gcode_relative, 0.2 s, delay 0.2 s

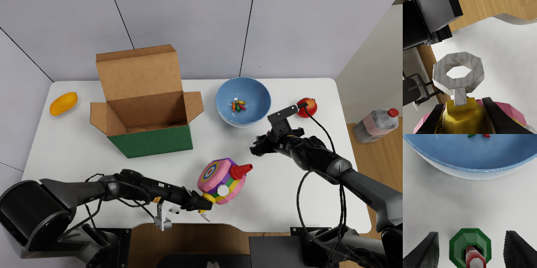R 311 -184 136, 54 21 -81, 37 -93 1, 49. L 100 12 137, -18 -87 -46, 20 43 -88, 28. Camera 1 -3 862, 41 3 -91, 0 -100 -4

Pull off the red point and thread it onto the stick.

T1 G91 G1 X-12.6 Y-5.4 Z21.5 A2.1 B-1.3 C-2.1 S50.3
T2 G91 G1 X0.0 Y0.0 Z0.0 A0.0 B0.0 C0.0 S0.0
